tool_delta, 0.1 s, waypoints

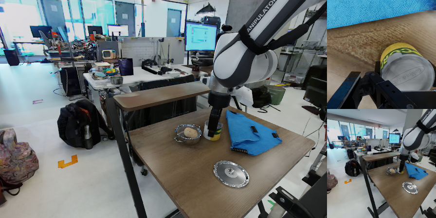R 206 336 529, 0 100 0, -41 0 -91, 63. Camera 361, 2 43 90, 100 -4 0

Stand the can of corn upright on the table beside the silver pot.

R492509446500500500460
